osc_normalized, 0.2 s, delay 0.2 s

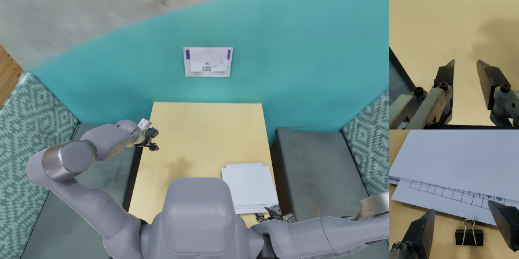R 191 -301 81, 57 34 -75, 48 -88 -4, 62. L 470 240 197, 28 -21 -94, -57 -82 1, 25. Camera -83 -5 1198, 56 4 -83, 4 -100 -2

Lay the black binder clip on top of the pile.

[-0.041, -0.015, -0.009, 0.026, 0.025, -0.038, -0.41, 0.000, 0.000, 0.000, 0.000, 0.000, 0.000, 0.41]
